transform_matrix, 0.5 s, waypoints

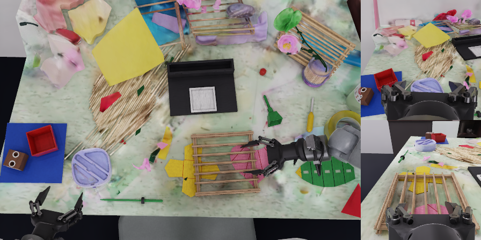R 353 -187 41, 3 87 -49, 100 -3 0, 79. L 289 321 218, 77 -24 -59, -29 -96 1, 89. Camera 124 37 1326, 28 -3 -96, -11 -99 0
right matrix: 0.014 1.000 0.028 0.353 0.494 -0.032 0.869 -0.187 0.869 0.002 -0.494 0.041; gripper: 0.079
left matrix: 0.570 -0.289 0.769 0.289 -0.164 -0.957 -0.238 0.321 0.805 0.009 -0.593 0.218; gripper: 0.089

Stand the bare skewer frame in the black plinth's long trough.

right matrix: 0.018 0.999 0.036 0.353 0.496 -0.040 0.867 -0.159 0.868 0.002 -0.496 0.018; gripper: 0.080
